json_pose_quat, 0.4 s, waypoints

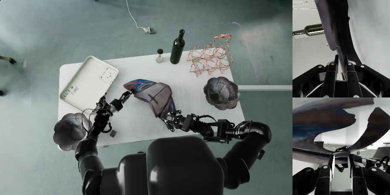R 295 -69 86, 47 76 -45, -86 50 -5, 27. L 477 120 76, 68 -71 -19, -3 23 -97, 14. Camera 74 49 1166, 31 -1 -95, -8 -100 -1
{"right": {"position": [0.295, -0.069, 0.086], "rotation": [0.467, -0.435, 0.731, 0.241], "gripper": 0.027}, "left": {"position": [0.477, 0.120, 0.076], "rotation": [0.276, -0.236, 0.735, -0.573], "gripper": 0.014}}

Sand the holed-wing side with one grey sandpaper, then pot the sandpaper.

{"right": {"position": [0.314, -0.085, 0.084], "rotation": [0.472, -0.375, 0.758, 0.249], "gripper": 0.000}, "left": {"position": [0.473, 0.120, 0.066], "rotation": [0.271, -0.232, 0.744, -0.564], "gripper": 0.000}}
